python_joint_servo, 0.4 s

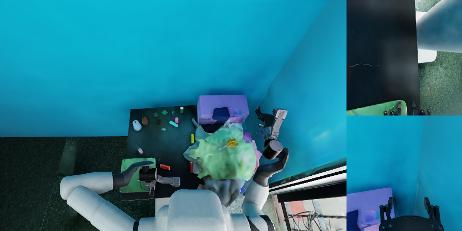R joints 12 18 24 -116 14 58 2, 531 -454 292, 93 -25 -26, -26 -96 0, 71. L joints -88 57 121 -131 -36 64 -39, 176 191 23, -21 1 -98, -98 3 21, 24. Camera 75 50 1198, 45 0 -90, -4 -100 -2
right.servo_j([0.207, 0.306, 0.427, -2.033, 0.244, 1.020, 0.040])
right.gripper.move(0.071)
left.servo_j([-1.535, 1.003, 2.111, -2.291, -0.634, 1.118, -0.686])
left.gripper.move(0.024)

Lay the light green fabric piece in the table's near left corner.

left.servo_j([-1.838, 1.122, 2.210, -2.270, -0.657, 0.879, -0.924])
